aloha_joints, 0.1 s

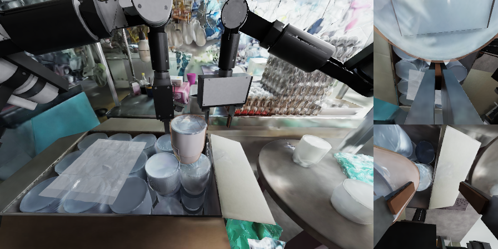R joints 25 92 14 -61 107 113 61, 493 -109 205, 0 -1 -100, 15 -99 1, 72. L joints -41 99 -2 -67 -130 101 0, 466 62 206, 0 1 -100, -99 -16 0, 0. Torso joints 372. Base. Camera 128 -2 450, 83 0 -55, 0 -100 0
[-0.721, 1.735, -0.032, -1.170, -2.269, 1.754, -0.001, 0.00, 0.444, 1.613, 0.250, -1.059, 1.865, 1.978, 1.065, 0.98, 0.372, 0.000, 0.000, 0.000]

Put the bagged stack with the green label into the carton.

[-0.718, 1.728, -0.042, -1.188, -2.264, 1.757, 0.031, 0.00, 0.447, 1.608, 0.252, -1.095, 1.883, 1.968, 1.141, 0.99, 0.372, 0.000, 0.000, 0.000]
